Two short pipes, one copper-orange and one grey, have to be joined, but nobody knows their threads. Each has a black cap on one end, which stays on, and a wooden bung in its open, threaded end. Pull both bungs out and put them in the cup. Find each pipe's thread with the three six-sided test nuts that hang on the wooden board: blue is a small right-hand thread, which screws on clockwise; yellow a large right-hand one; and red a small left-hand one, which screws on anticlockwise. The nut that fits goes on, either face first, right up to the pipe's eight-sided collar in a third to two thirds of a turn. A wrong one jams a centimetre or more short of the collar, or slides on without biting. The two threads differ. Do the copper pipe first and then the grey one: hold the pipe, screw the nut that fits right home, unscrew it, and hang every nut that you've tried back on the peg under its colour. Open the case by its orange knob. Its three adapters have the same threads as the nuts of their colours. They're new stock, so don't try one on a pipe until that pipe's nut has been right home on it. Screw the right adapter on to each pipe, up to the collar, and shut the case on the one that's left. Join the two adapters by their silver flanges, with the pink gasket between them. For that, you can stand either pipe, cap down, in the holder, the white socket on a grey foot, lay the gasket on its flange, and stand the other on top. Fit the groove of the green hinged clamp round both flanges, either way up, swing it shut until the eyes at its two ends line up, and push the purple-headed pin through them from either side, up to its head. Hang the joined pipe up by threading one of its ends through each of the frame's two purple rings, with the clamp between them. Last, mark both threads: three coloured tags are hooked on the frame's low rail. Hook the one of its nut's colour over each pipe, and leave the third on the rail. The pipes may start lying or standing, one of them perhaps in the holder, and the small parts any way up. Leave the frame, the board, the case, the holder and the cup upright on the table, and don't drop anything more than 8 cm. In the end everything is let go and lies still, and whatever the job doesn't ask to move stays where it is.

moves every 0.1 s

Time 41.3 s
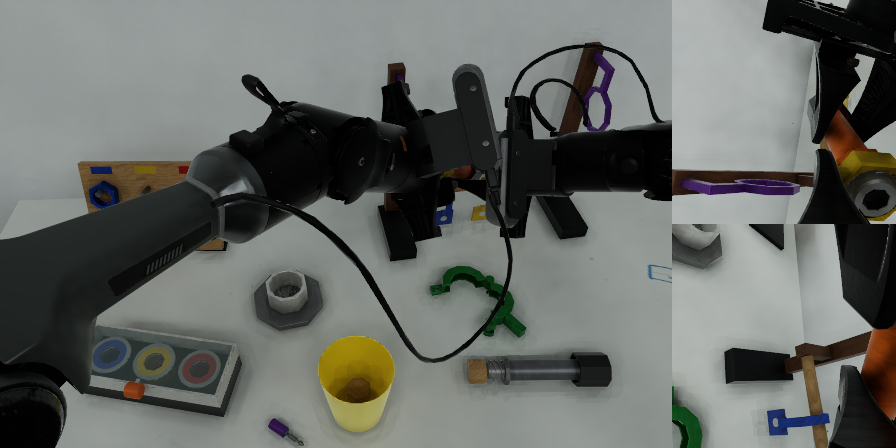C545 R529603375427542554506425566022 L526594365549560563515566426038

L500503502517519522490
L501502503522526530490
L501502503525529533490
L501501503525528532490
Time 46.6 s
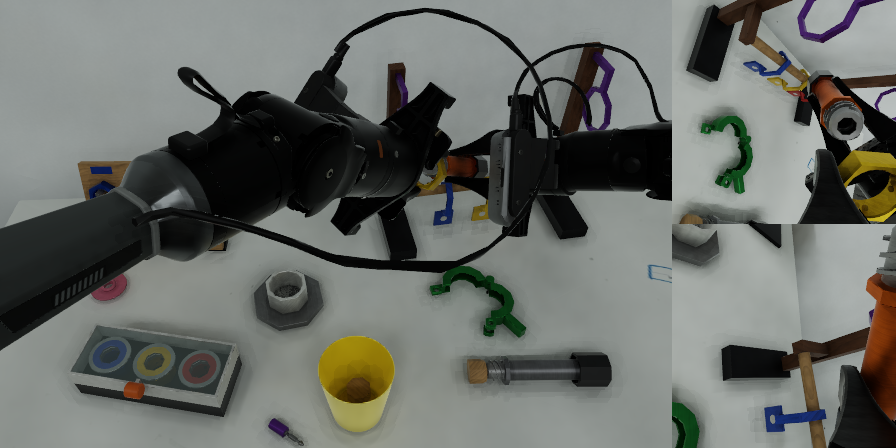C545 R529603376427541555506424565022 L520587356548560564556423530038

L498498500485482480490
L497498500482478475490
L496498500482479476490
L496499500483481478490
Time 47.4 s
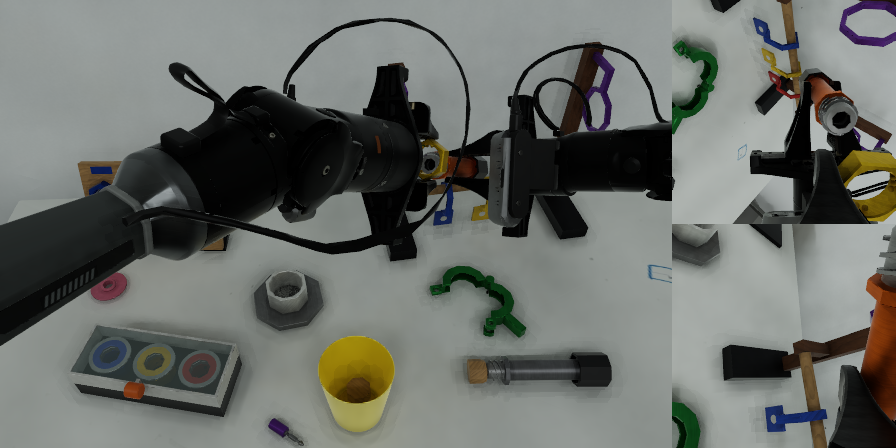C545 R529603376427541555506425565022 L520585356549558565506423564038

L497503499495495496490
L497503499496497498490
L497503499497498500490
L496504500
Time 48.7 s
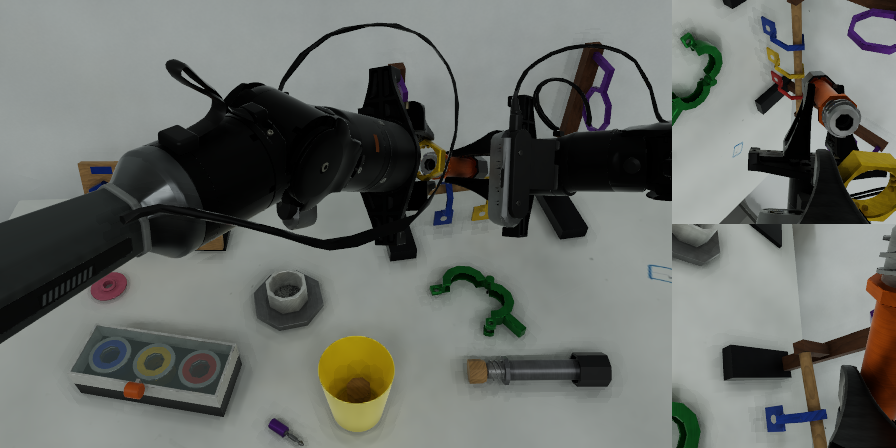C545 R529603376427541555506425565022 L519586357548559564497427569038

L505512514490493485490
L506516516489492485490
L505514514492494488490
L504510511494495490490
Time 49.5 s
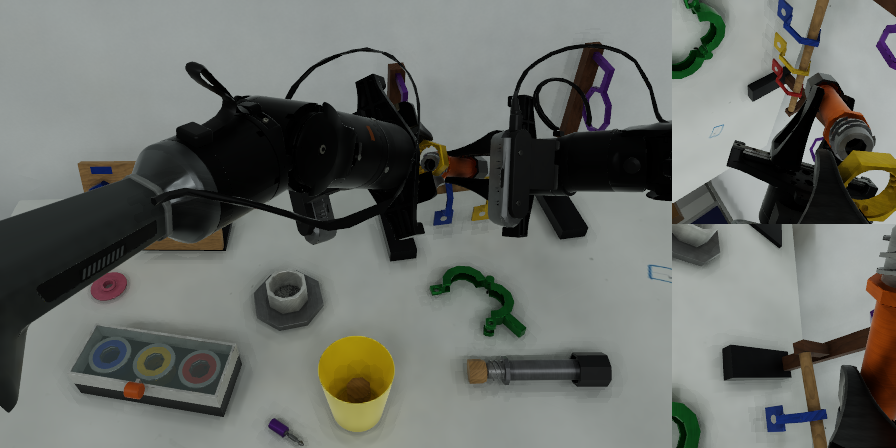C545 R529603376427541555506425565022 L521590361553558562479439576038

L501504503
L501504503
L500503503
L500503502
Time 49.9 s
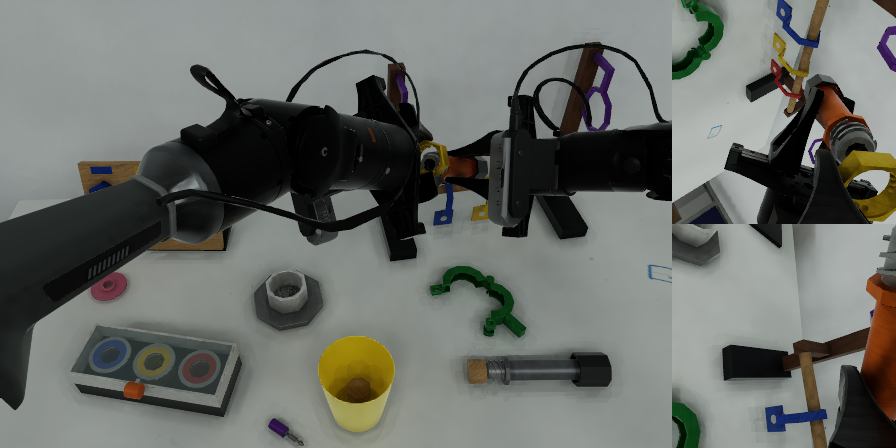C545 R529603376427541555506425565022 L521590362553558562478439576038

hold
hold
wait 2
L502502501
L504503502
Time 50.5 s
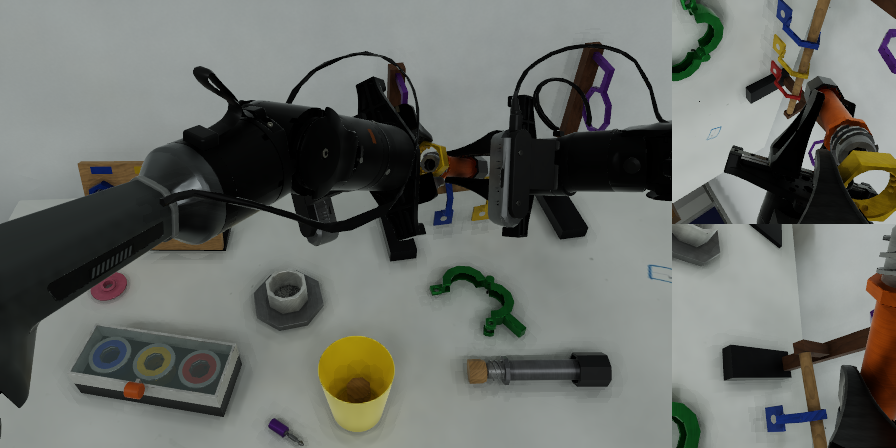C545 R529603376427541555506425565022 L521591362552558562478439576038

L505504504
L505504504
L504502502
L503501500
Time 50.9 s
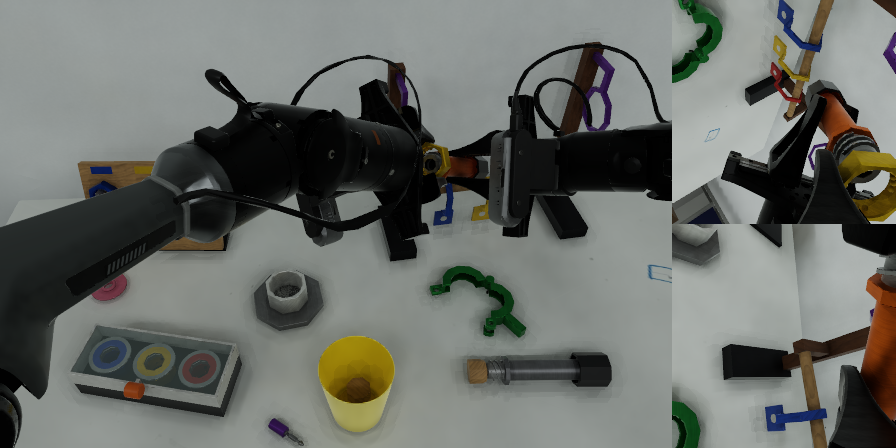C545 R530603376427541555506425565022 L522592363552558562477439576038

L503500500
L503500500
L503500499
L502500499
hold
L503501500507507507490
L504501500513514515490
L503501500524524527490
L503502500531531536490
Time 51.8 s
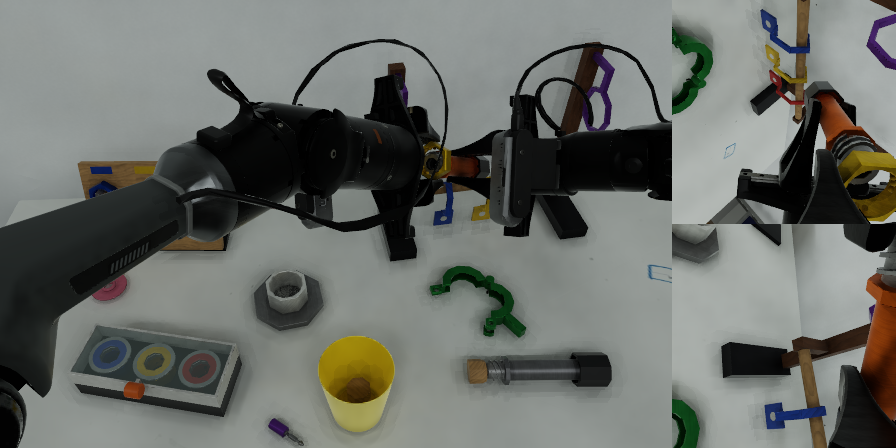C545 R530603376427541555507425565022 L522592364552558563502426567038

L502502500535535541490
L502503500536537543490
R498500499 L502504501537537543490
R498500499 L502504501537538543490
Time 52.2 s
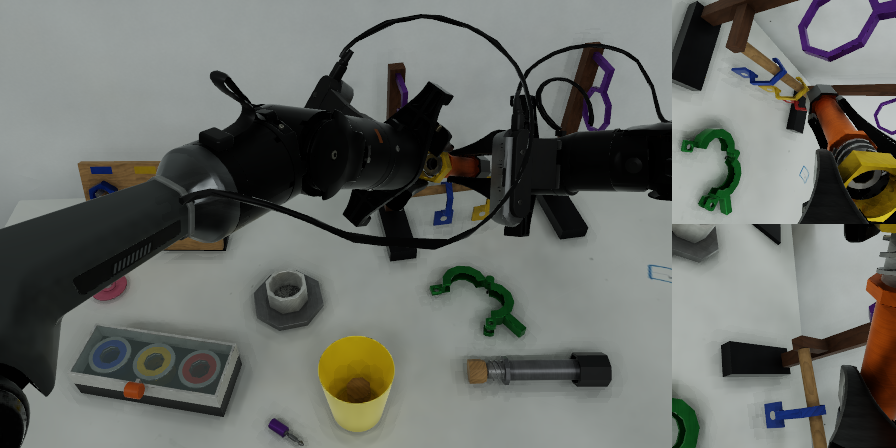C545 R530603376428541555507425565022 L523592364553557563560423521038

R498500499 L502504500537537543490
L502504499536537543490
L501504500536537543490
L501505499536537543490
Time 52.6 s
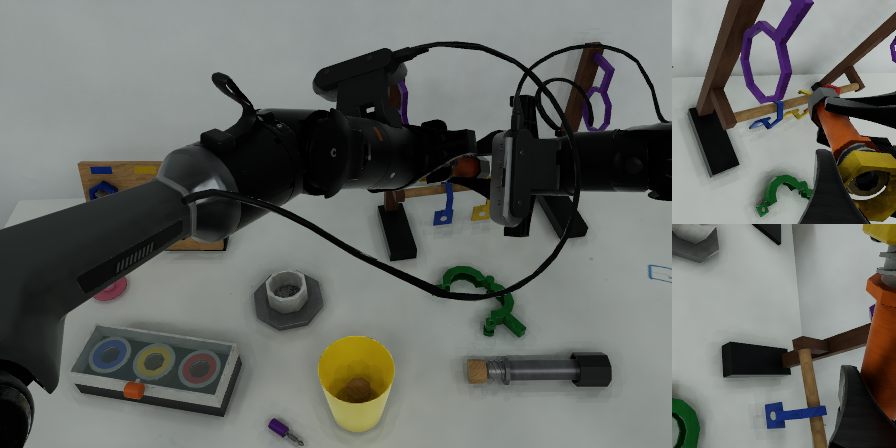C545 R530603376427541555506425565022 L523592365553557563585463462038

L501505499535537543490
L501505499535537543490
R502500502 L501505499535537543490
R502500502 L501505499535537544490
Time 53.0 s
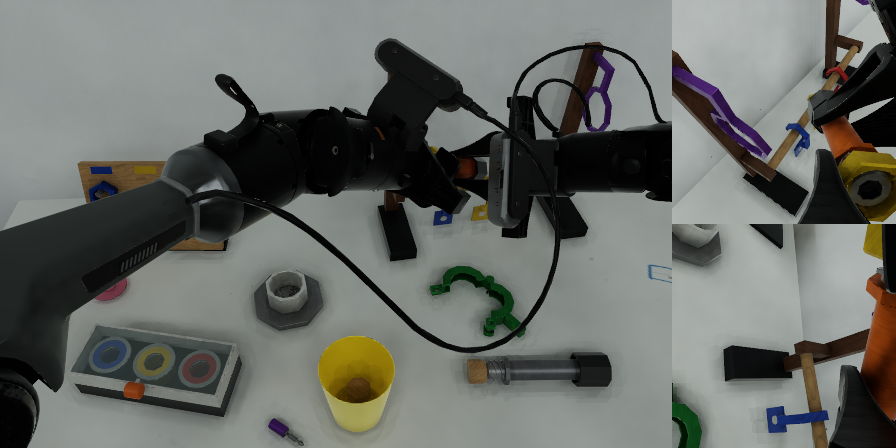C545 R529603376427541554506425565022 L524593365554557562562524425038

R502500501 L500505500535536543490
L500505501535536543490
L499504502533534540490
L498504502531532538490
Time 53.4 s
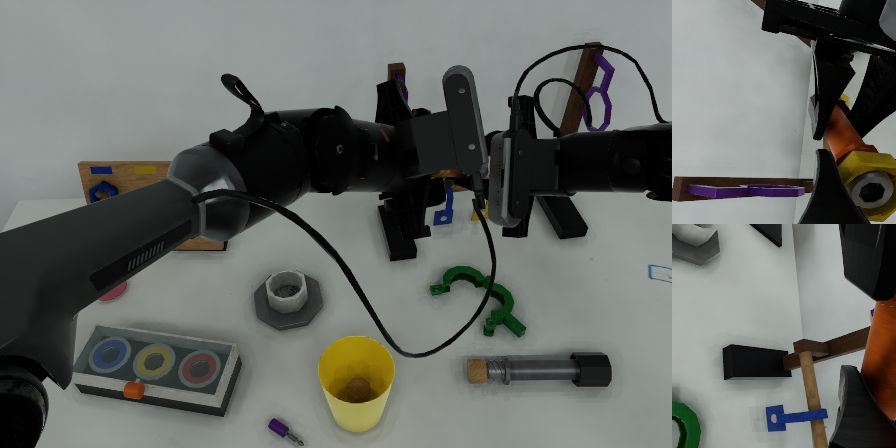C545 R529603376427541555507425565022 L525594364554558561506570429038

L498503502528528533490
L497502503525525529490
L497501503520520524490
L500500500500500500490
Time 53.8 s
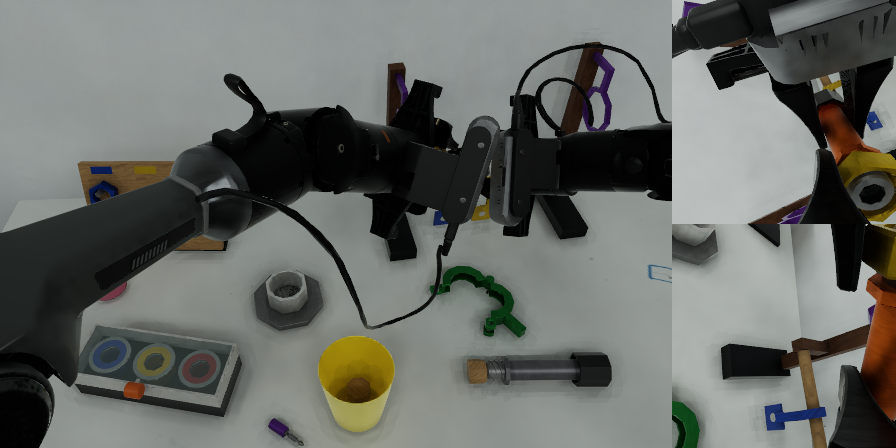C545 R530603376427541555507425565022 L525594364554558561468581450038

L500500500500500500490
hold
hold
hold
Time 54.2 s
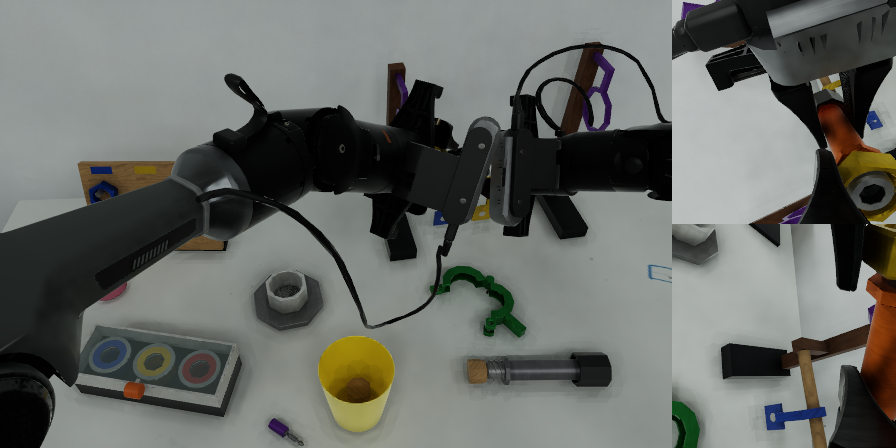C545 R530603376427541555507425565022 L525594364554558561469581450038

hold
hold
L494496497
L489492494
L485489490500499501490
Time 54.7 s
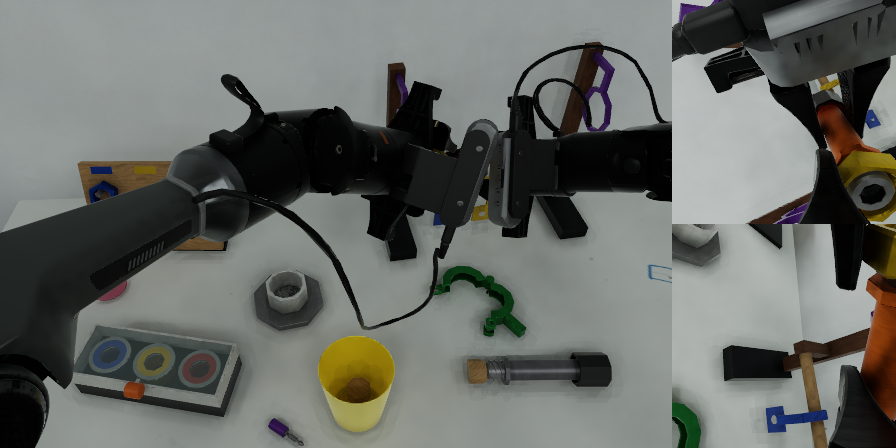C545 R529603375426541554506425565022 L524594364554559560468580450038

L483485488
R504500503 L485485490489488488490
R507501505 L488486493479477475490
R510503508500504499490 L491487494470469464490
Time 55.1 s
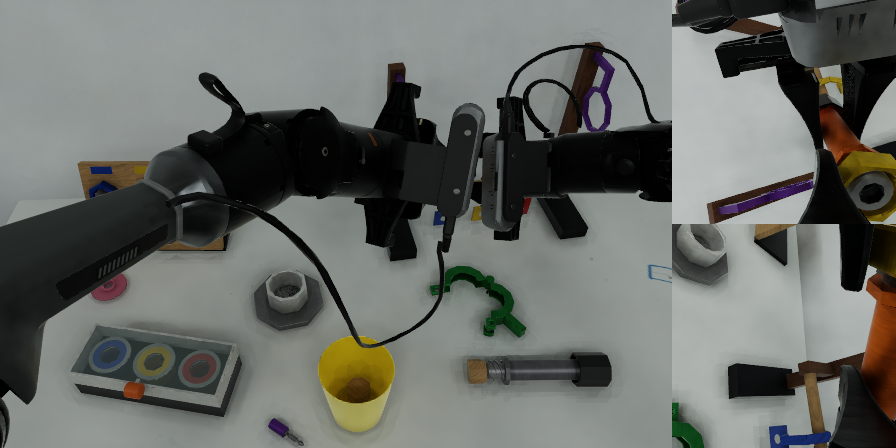C545 R526602373424540551504425566022 L522593361553560560487576436038

R511503508500504499490 L491488494467465460490
R511503508500504499490 L492489494466464459490
R510502507500504499490 L492490494465464459490
L494494495464465459490
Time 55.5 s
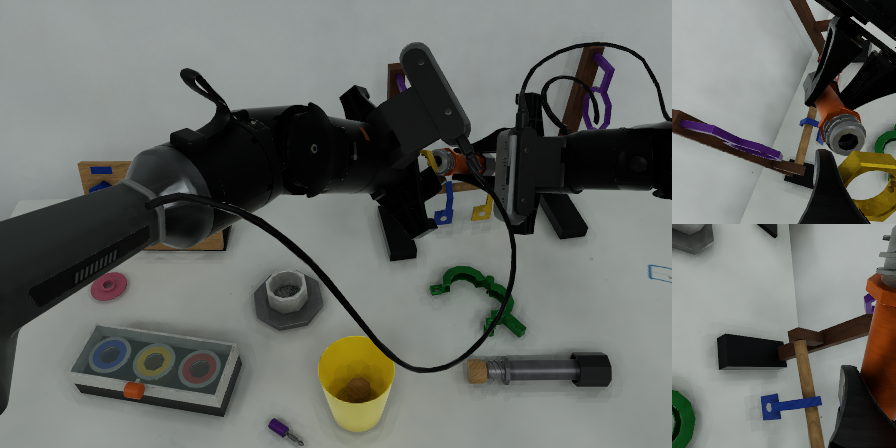C545 R532603377429542557507424565022 L521590360553558561546541421038

R490500495499497501490 L494495495464465459490
R488499494499497502490 L495495495465465459490
R490499495499497502490 L495494494465464459490
R492499496 L495494494465464459490
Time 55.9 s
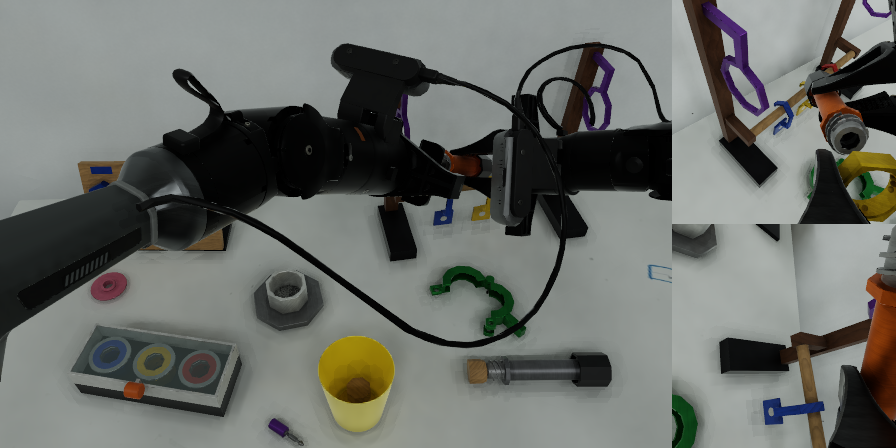C545 R530603376428542556506424565022 L520590359553558561581484444038

R495499497 L496494494465465460490
R498498499 L497493494466466460490
R499498500 L497494493467466461490
L497494493469469464490
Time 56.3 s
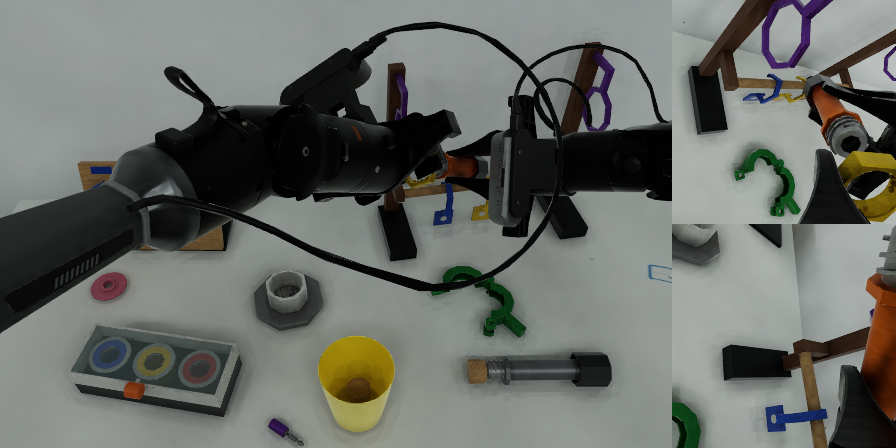C545 R529603376427541555507425566022 L519589359553558562576436495038

L497495493471471466490
L497495493475475471490
L497496493477478474490
L497497493481482479490
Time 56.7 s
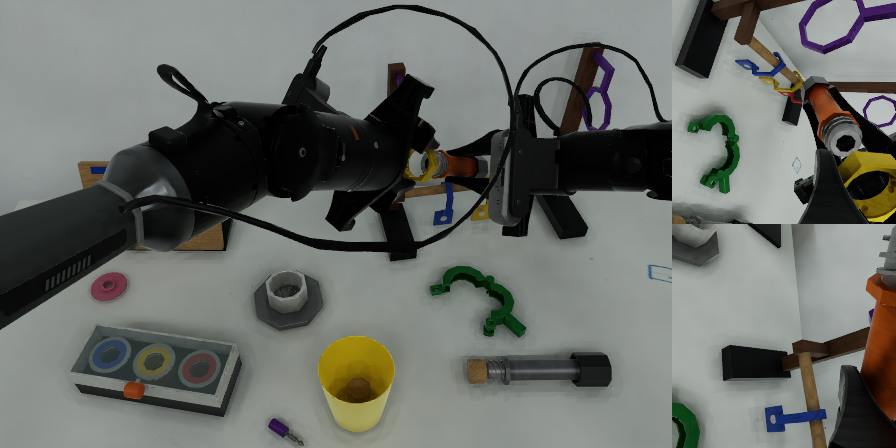C545 R529603376427541555507425566022 L518587359553557563546419535038

L498497493484485483490
L498498493487489488490
L498498493490492491490
L498498493494496495490
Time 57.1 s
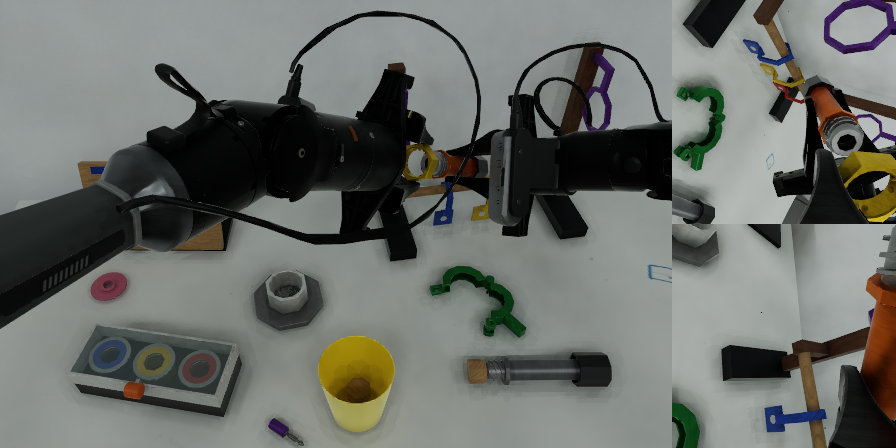C545 R529603376427541555507425565022 L518588359553557563528419551038

L499497494497499498490
L499497494
L499498494
L499497494
L499497494
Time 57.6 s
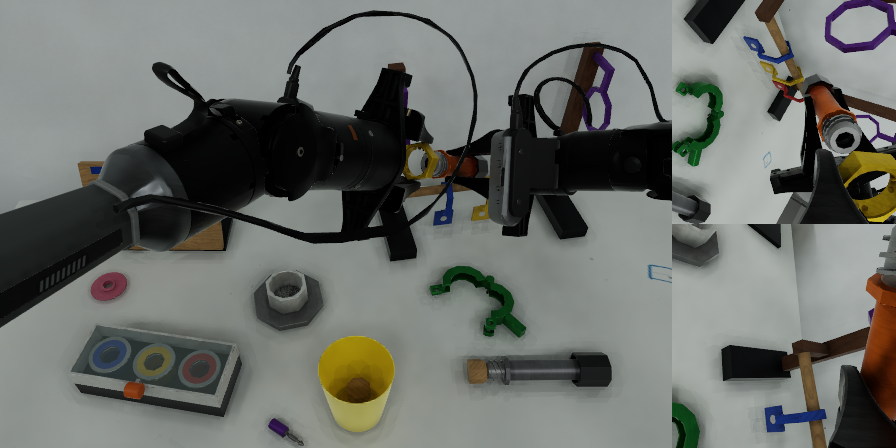C545 R529603376427541555507425565022 L518587358553558563527419552038

L499498495
L500500496
L500501498
L500502499
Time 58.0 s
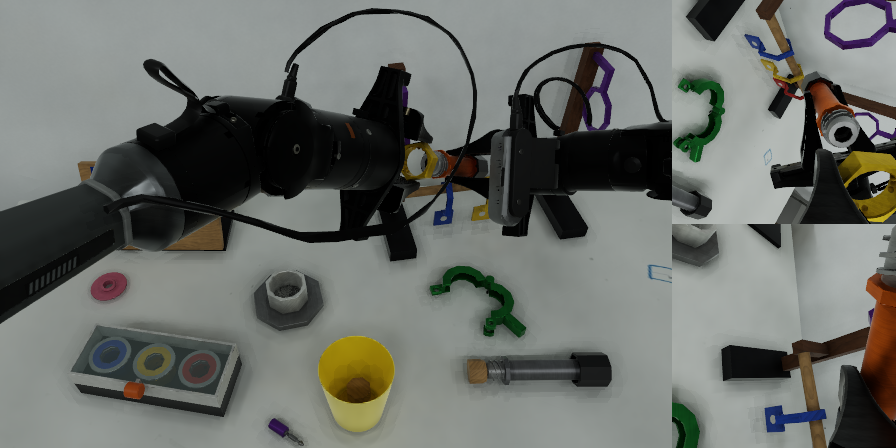C545 R529603376427541555507425565022 L518586358553558562527419552038

hold
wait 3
R500500500504503504490 L482507506506501507490
R499499500507507508490 L464514513512502515490
R500500500510510511490 L446521520517503523490
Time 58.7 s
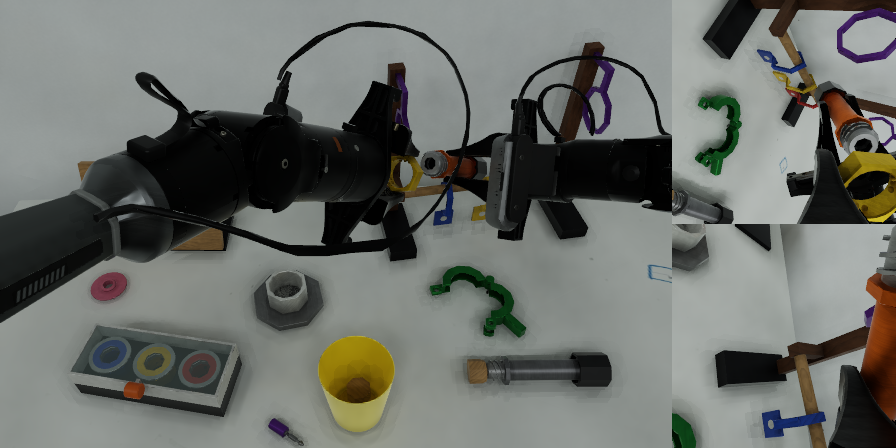C545 R529603376427535559514423563022 L512591358549560563536420547038

R500498500512512512490 L435521526521503527490
R501494501514513513490 L431521526522504529490
R501492501514513514490 L430521525522504529490
R501492500514513514490 L430520524521505530490
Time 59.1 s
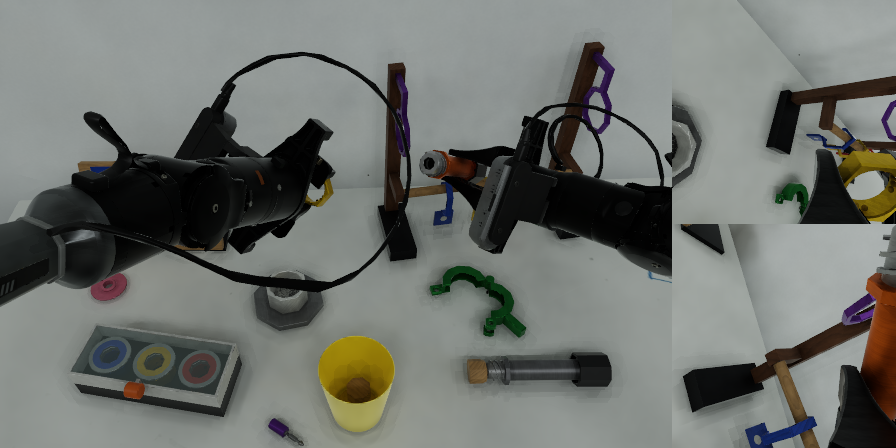C545 R530602377434516573534419549022 L489600365534559573563428529038

R501496500513512512490 L430519523521505531490
R501498499510509509490 L431518522520505532490
R501498499508507507490 L431518522520505533490
R501498498505504504490 L431520523519504534490
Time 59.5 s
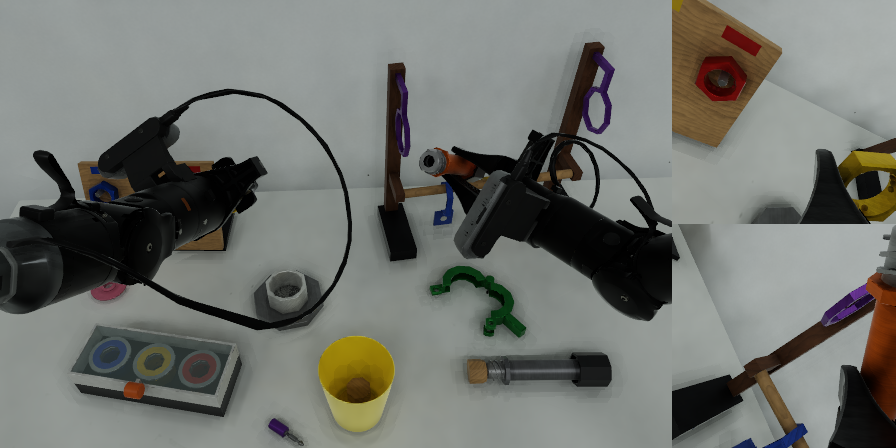C545 R530601377441502581547420536022 L466606371520552583587451510038

R500499497503501501490 L432523524518504533490
R499500497 L439521522516504531490
R499501496 L445518521514504528490
R499501496 L456515518512504523490
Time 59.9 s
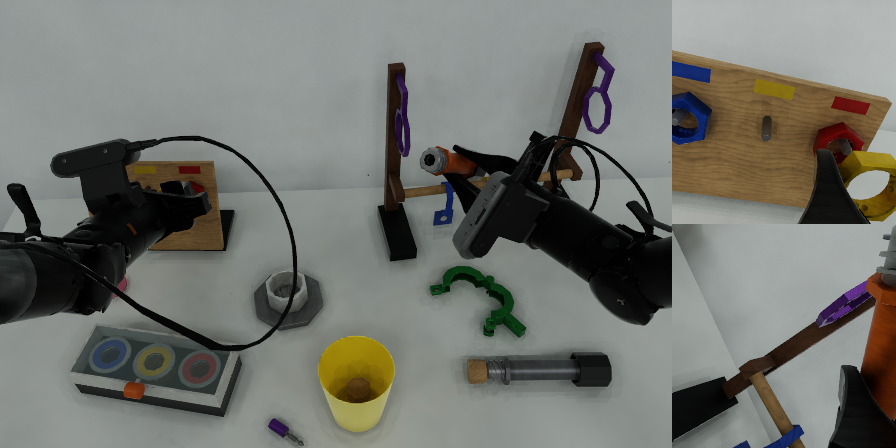C545 R530601377442500581548420535022 L448612377509543590598478501038

R499501497 L462513516510503520490
R499500498 L471511512508502515490
L476510511507502513490
L485506508505501508490
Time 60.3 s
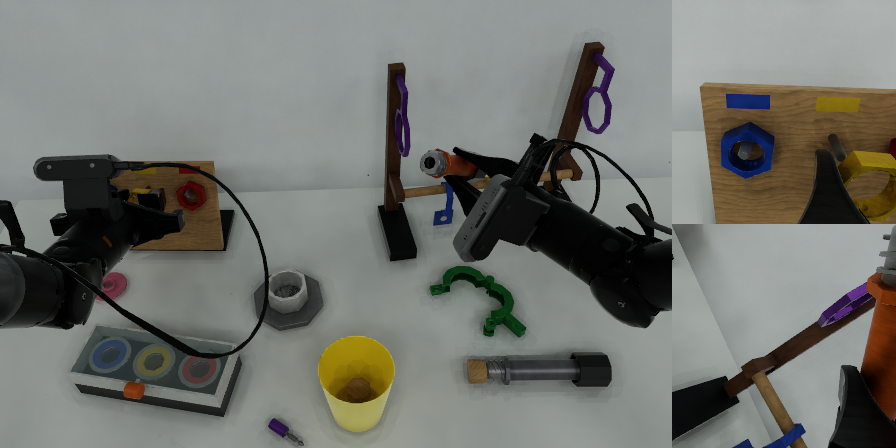C545 R530601377442500581548419535022 L436617380504536593600499496038

L492503505503501504490
L497500504
L498499504
L498499503
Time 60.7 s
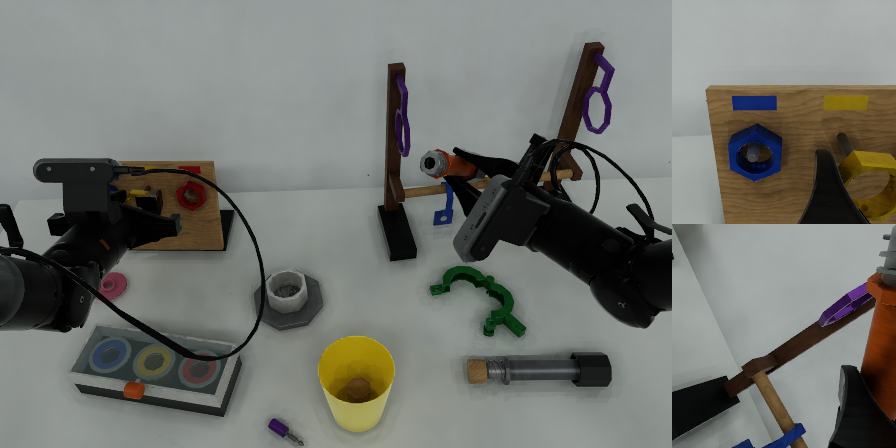C545 R530601377442500581548419535022 L436617381504536593600501495038

L498499503
L498499503
L498499503
L499499502
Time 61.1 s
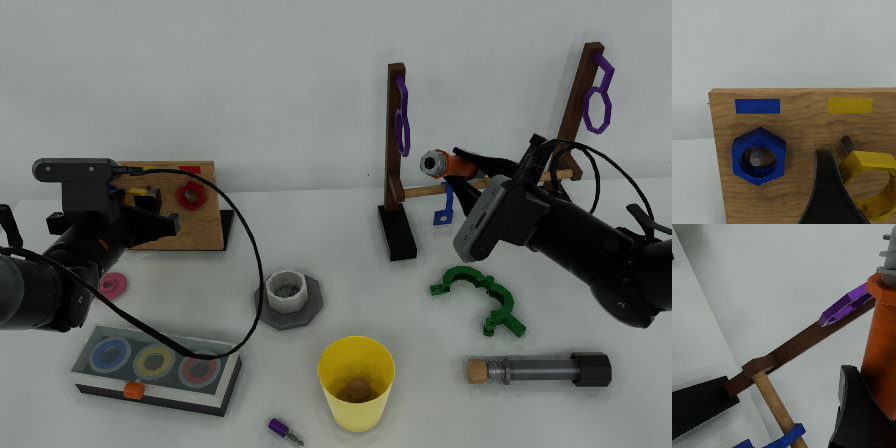C545 R530601377442500581548419535022 L435617382504535594600502495038

hold
hold
hold
L501502504
L502503509
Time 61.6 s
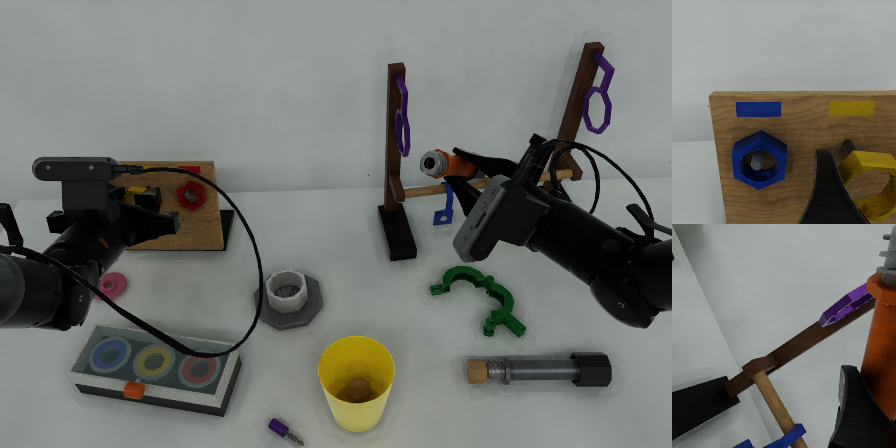C545 R530601377442500581548419535022 L435617382504534594600502495038

L502503507
L502503507
L502504507
L502505507
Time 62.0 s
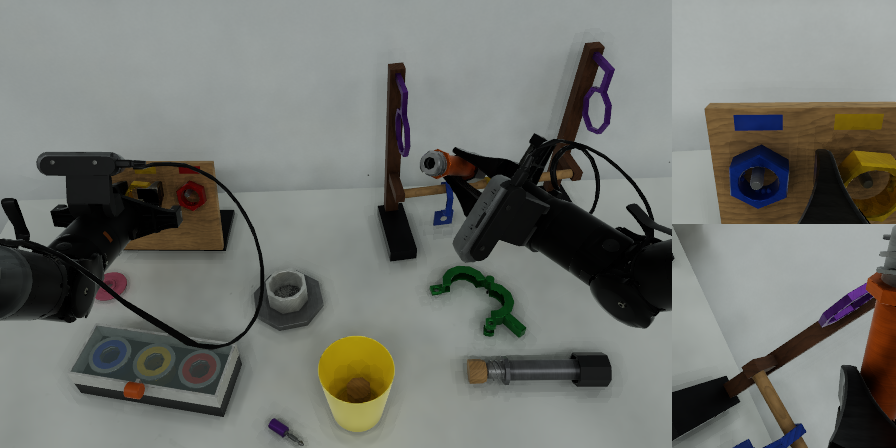C545 R530601377442500581548419535022 L435617385504533594600502495038

L502507506
L501509506
L501509506
L501508503
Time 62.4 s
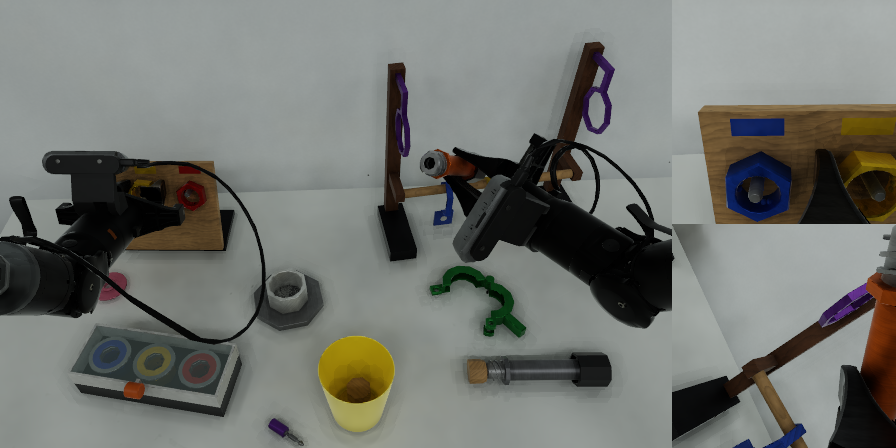C545 R530601377442500581548419535022 L435619388504533594600502495038

L502506501
L501504500
L501503499
L501503499
L501503499
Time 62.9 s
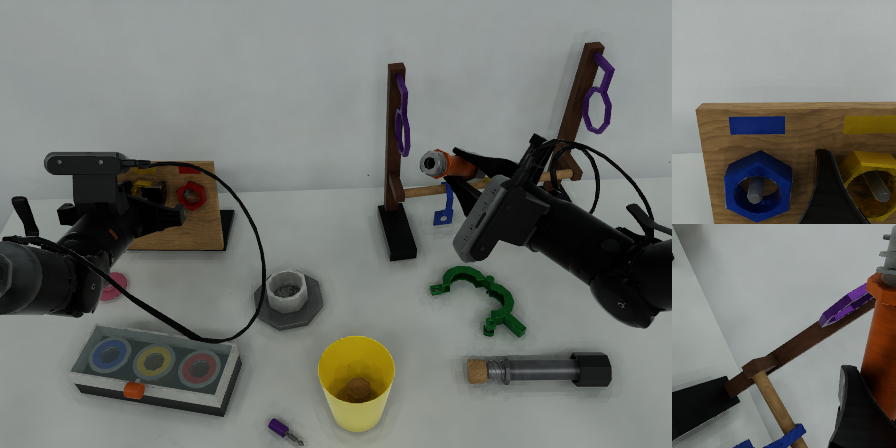C545 R530601377442500581548419535022 L435620388504533594600502495038

L501502499
L501501499
hold
hold
L501500500499500499514
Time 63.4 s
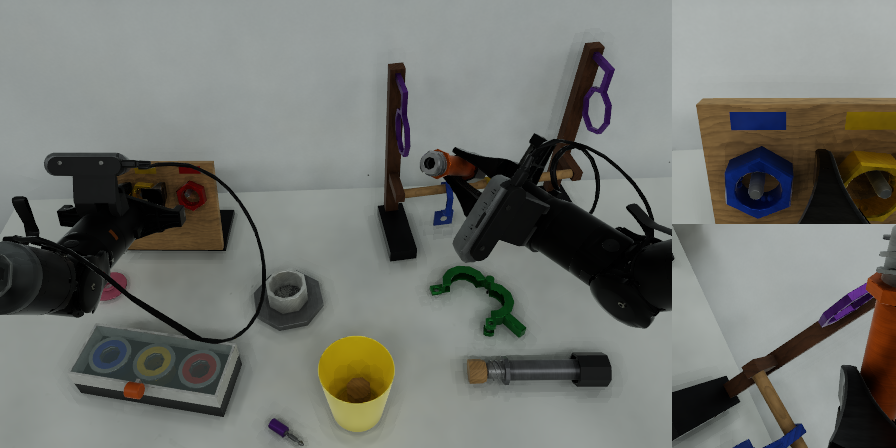C545 R530601377442500581548419535022 L435620388503534594600501496038

L501501500499500499513
L501500500500500499511
hold
hold
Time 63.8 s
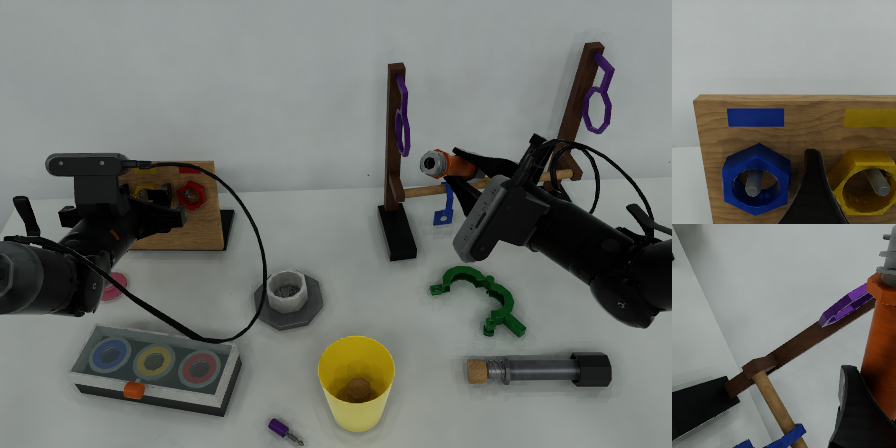C545 R530601377442500581548419535022 L435621388504535594600501496049

hold
L499496491
L498493482
L501494462494500502500
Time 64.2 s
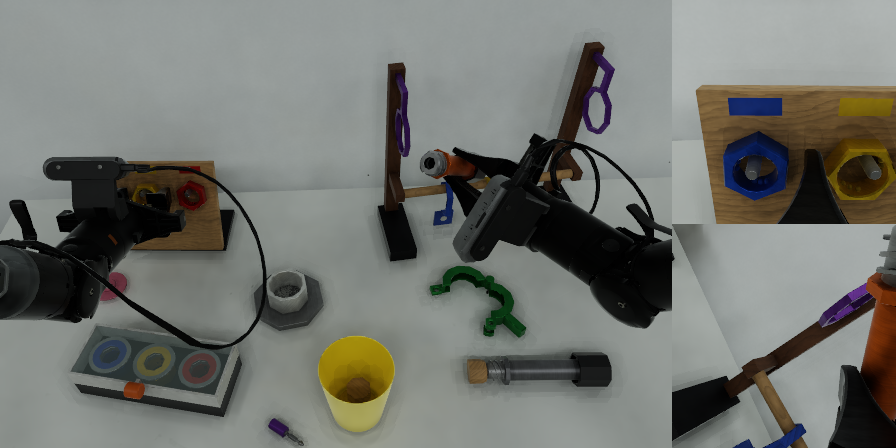C545 R530601377442500581548419535022 L435620384504536593600500496049

L504495448488499504500
L507500435481499506495
L509507428476500507495
L508511424474501506494
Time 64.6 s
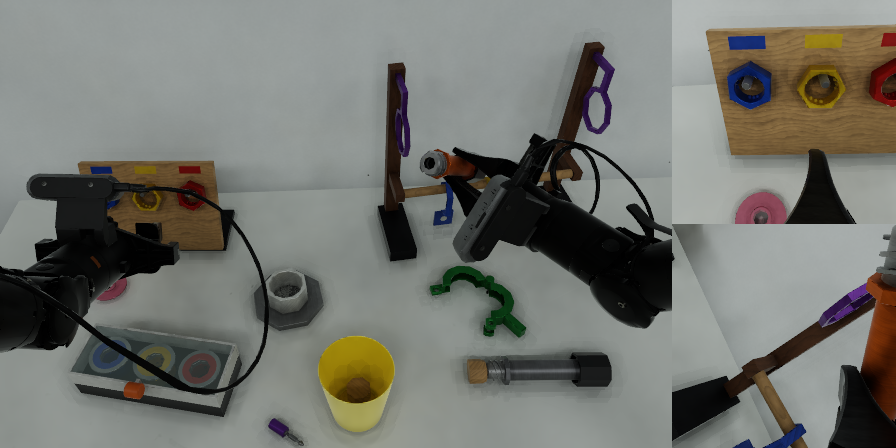C545 R530601377442500581548419535022 L438618364501554584600505496044

L508513421473503505500
L507513422475504503500
L507513422476505502500
L506512429478506501500
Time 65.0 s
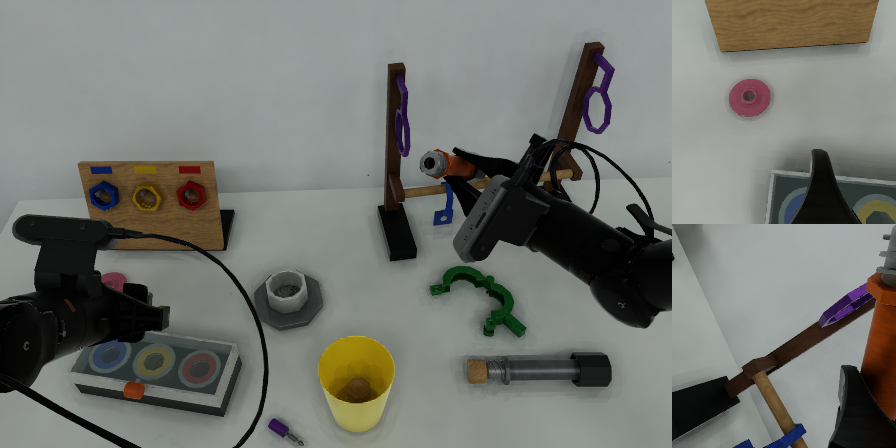C545 R530601377442500581548419535022 L441620339502574567599506490042

L505512435480506500500
L505511445484507499500
L504510453486505498500
L503508463489504499500
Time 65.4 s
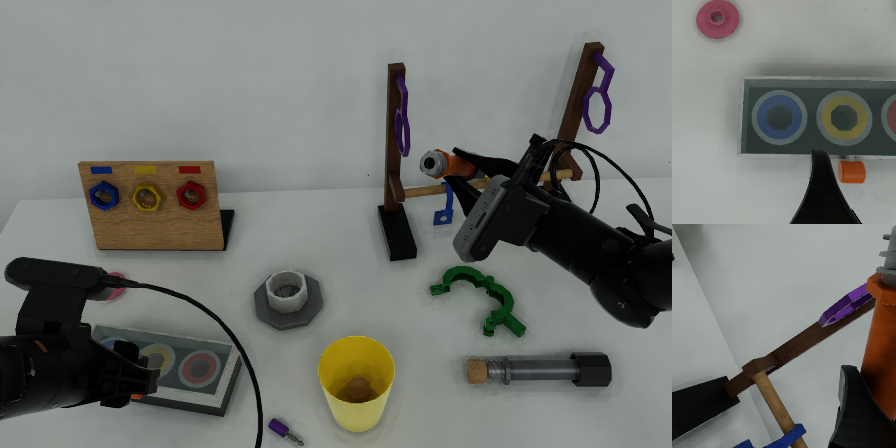C545 R530601377442500581548419535022 L444621323508584554598502482042

L501507470492503499500
L499506481495501499500
L498505488497501500500
L497504494
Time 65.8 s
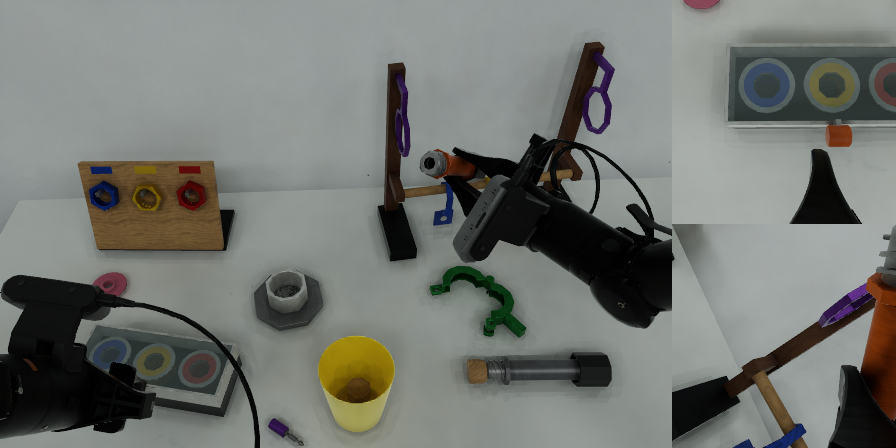C545 R530601377442500581548419535022 L444622318510586550598500480042

L497503495
L497503495
L498503495
L498503496
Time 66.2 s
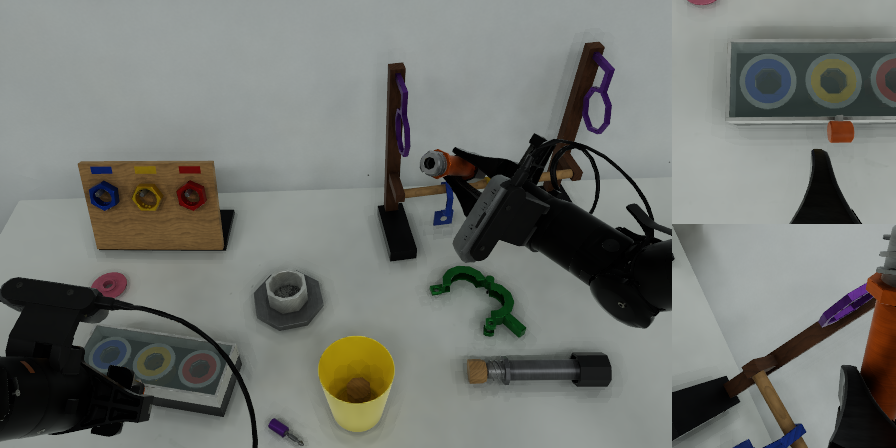C545 R530601377442500581548419535022 L444622317510587549598500480042

L499502497
hold
hold
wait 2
L501508505
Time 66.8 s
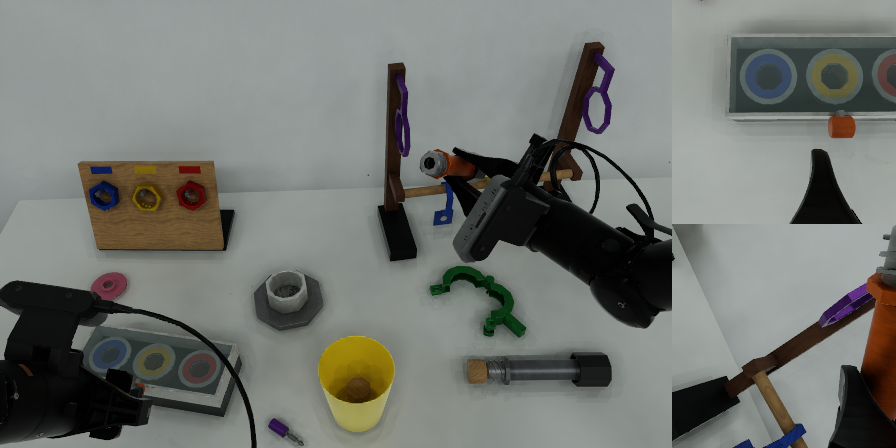C545 R530601377442500581548419535022 L444623316510587549598500480042

L502516511
L503522515
L502523517
L502518514
